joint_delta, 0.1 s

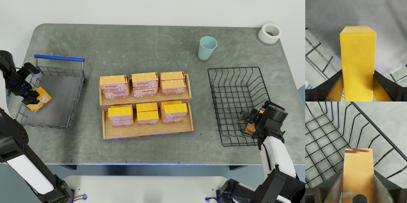R joints -26 75 35 -5 3 5, 307 -468 83, 58 -37 -73, -54 -84 0, 33. L joints 24 114 105 -79 1 63, 352 462 123, -1 0 -100, -62 -78 1, 33. Camera -10 1 883, 43 -2 -90, 0 -100 3

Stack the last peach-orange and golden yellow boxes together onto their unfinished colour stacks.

R503496499499496491486 L497492494499499498486
